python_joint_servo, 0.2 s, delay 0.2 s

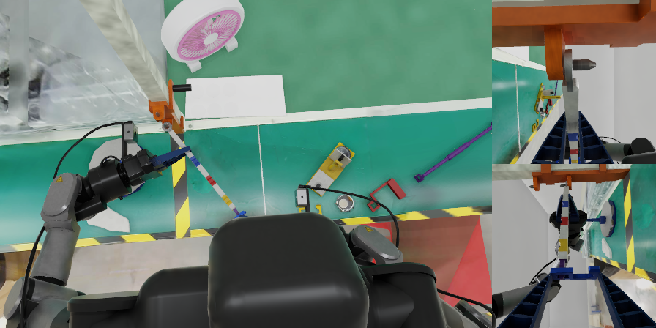R joints 19 -41 36 -105 34 -42 39, 166 3 163, 37 93 0, 0 0 -100, 61. L joints -7 42 -20 -76 -34 -67 -61, 335 130 182, 34 -94 -1, 0 -1 100, 14. Camera 129 3 1147, 17 -1 -99, -8 -100 0
right.servo_j([0.323, -0.719, 0.635, -1.832, 0.589, -0.731, 0.684])
right.gripper.move(0.061)
left.servo_j([-0.119, 0.738, -0.347, -1.320, -0.597, -1.167, -1.065])
left.gripper.move(0.014)

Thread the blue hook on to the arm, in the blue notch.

right.servo_j([0.276, -0.704, 0.650, -1.824, 0.598, -0.704, 0.709])
right.gripper.move(0.020)
left.gripper.move(0.000)
